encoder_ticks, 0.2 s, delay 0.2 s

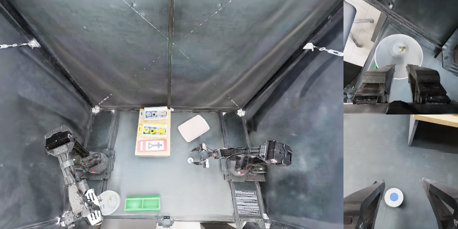R joints -21 -12 74 -39 -35 12, 43 -155 73, -4 85 -52, 98 13 13, 55. L joints -62 -17 30 1 78 87, -226 350 173, 2 1 -100, 87 50 2, 19. Camera -164 1 1135, 44 -2 -90, 1 -100 3
1807,1908,2884,1601,1653,2179,55,1344,1859,2388,2055,2935,3033,19

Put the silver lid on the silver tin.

1779,1976,2902,1573,1606,2197,56,1344,1859,2388,2055,2935,3033,20
